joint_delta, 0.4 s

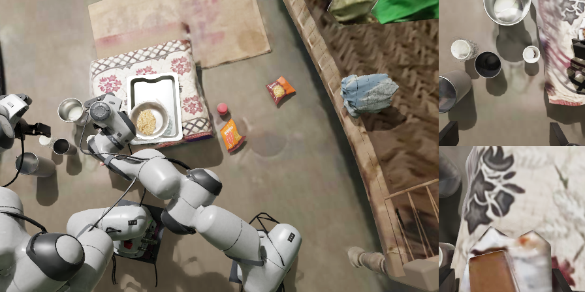R joints 69 61 -11 -59 14 136 17, 400 477 160, 13 25 -96, 63 -77 -12, 88. L joints 18 -28 33 -136 16 111 23, 239 623 411, 0 -1 -100, 31 -95 0, 88. Camera 126 -71 1461, 20 4 -98, 21 -98 0

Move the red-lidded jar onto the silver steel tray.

R502495498494501496499501 L500500500500500500500501
